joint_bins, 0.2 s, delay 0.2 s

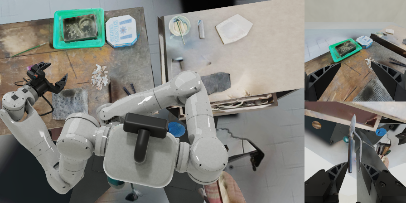R joints -27 -103 -24 -102 171 3 -80, 11 102 66, -29 -17 -94, 52 -85 -1, 32. L joints 122 -80 -153 -119 2 29 -82, 254 414 182, 75 -31 -58, -36 -93 2, 90. Camera -33 -38 1691, 15 3 -99, 19 -98 0

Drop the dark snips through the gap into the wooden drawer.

125 128 124 132 124 130 131 0 128 128 128 128 128 128 128 255
